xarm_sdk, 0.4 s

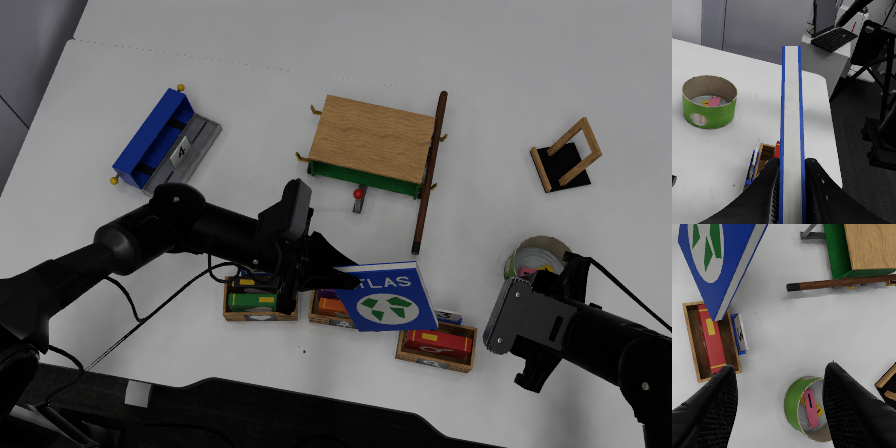R 243 -196 280, 42 40 -81, 91 -20 36, 43. L 259 -10 229, -3 -94 -34, -97 -6 24, 12. Camera 30 -37 944, 38 7 -92, 19 -98 0
right.set_servo_cartesian([242.9, -196.5, 280.3, 155.9, -26.8, 89.1])
right.set_gripper_position(365)
left.set_servo_cartesian([259.0, -9.9, 228.7, 144.8, -65.2, -54.0])
left.set_gripper_position(102)

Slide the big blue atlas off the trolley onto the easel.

right.set_servo_cartesian([244.6, -192.3, 276.4, 157.4, -27.6, 89.1])
left.set_servo_cartesian([274.5, -56.8, 224.2, 195.0, -69.3, -108.7])
left.set_gripper_position(0)
